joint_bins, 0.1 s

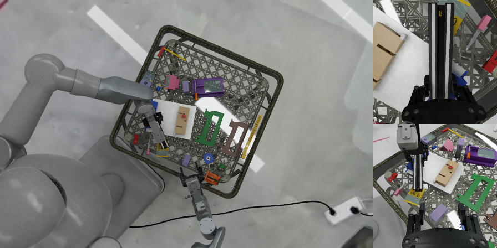R joints 53 90 -80 -107 59 -2 38, 388 -233 184, 39 76 -51, 90 -44 3, 56. L joints -92 15 121 -77 -43 22 -50, 419 14 57, -9 -25 -96, -94 35 0, 36. Camera 414 -191 1491, 7 7 -99, 71 -70 0

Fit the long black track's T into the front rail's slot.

128 128 128 128 128 128 128 205 129 129 126 127 125 133 131 0
